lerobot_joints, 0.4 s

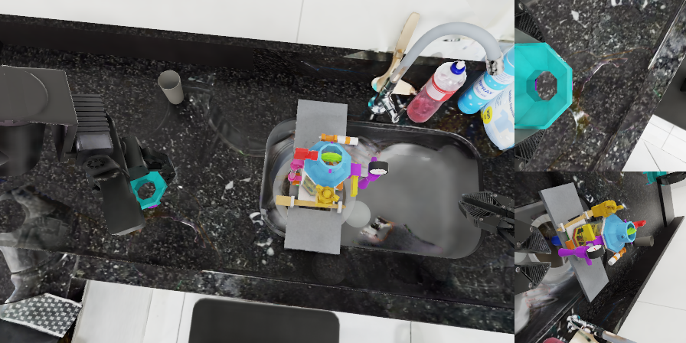R joints 30 -45 -28 -116 -21 17 65, 359 -310 210, 42 71 -57, 86 -50 1, 10. L joints 51 114 29 -120 -9 -14 -58, 329 288 175, -3 -1 -100, -46 89 0, 90. Camera 160 48 884, 31 4 -95, 12 -99 0
{"right_j1.pos": 30.3, "right_j2.pos": -45.2, "right_j3.pos": -27.6, "right_j4.pos": -116.0, "right_j5.pos": -21.4, "right_j6.pos": 17.1, "right_j7.pos": 64.5, "right_grip.pos": 10, "left_j1.pos": 51.0, "left_j2.pos": 113.8, "left_j3.pos": 29.0, "left_j4.pos": -119.9, "left_j5.pos": -9.3, "left_j6.pos": -13.8, "left_j7.pos": -57.6, "left_grip.pos": 87}

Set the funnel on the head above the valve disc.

{"right_j1.pos": 30.3, "right_j2.pos": -45.2, "right_j3.pos": -27.6, "right_j4.pos": -116.0, "right_j5.pos": -21.4, "right_j6.pos": 17.1, "right_j7.pos": 64.5, "right_grip.pos": 10, "left_j1.pos": 52.7, "left_j2.pos": 121.1, "left_j3.pos": 34.1, "left_j4.pos": -121.6, "left_j5.pos": -1.9, "left_j6.pos": -8.1, "left_j7.pos": -58.7, "left_grip.pos": 72}
